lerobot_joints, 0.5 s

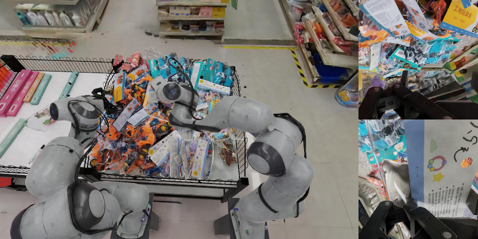R joints 9 14 37 -109 -41 151 -14, 533 190 467, 54 25 -80, -84 12 -52, 72. L joints -2 -32 25 -151 -47 147 113, 482 427 497, 67 -36 -65, 69 63 35, 88. Camera -129 46 1343, 51 3 -86, 5 -100 -1
{"right_j1.pos": 9.3, "right_j2.pos": 14.5, "right_j3.pos": 37.4, "right_j4.pos": -109.5, "right_j5.pos": -41.3, "right_j6.pos": 150.7, "right_j7.pos": -13.9, "right_grip.pos": 81, "left_j1.pos": -1.7, "left_j2.pos": -32.0, "left_j3.pos": 24.6, "left_j4.pos": -151.2, "left_j5.pos": -47.2, "left_j6.pos": 146.8, "left_j7.pos": 113.0, "left_grip.pos": 100}

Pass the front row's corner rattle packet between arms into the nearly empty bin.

{"right_j1.pos": 8.2, "right_j2.pos": 13.6, "right_j3.pos": 38.3, "right_j4.pos": -109.8, "right_j5.pos": -40.4, "right_j6.pos": 150.1, "right_j7.pos": -15.0, "right_grip.pos": 36, "left_j1.pos": -8.5, "left_j2.pos": -34.6, "left_j3.pos": 25.9, "left_j4.pos": -151.3, "left_j5.pos": -49.3, "left_j6.pos": 147.9, "left_j7.pos": 124.7, "left_grip.pos": 100}
